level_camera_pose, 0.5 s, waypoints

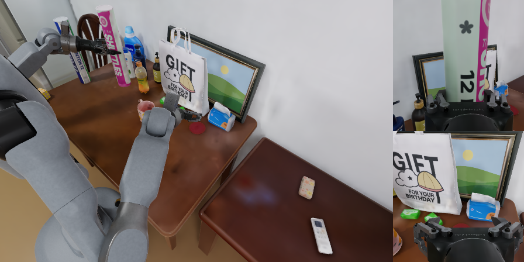R 0 625 664, 35 53 77, 91 1 -42, 102. L -361 526 982, 95 21 22, 23 0 -97, 68. Camera 867, 3 75 66, 100 -4 0
R500656416535553577591501458102 L410631495595521522523500403068

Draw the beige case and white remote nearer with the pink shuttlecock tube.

R489631426530554579593499464102 L440628470598521499499500400027
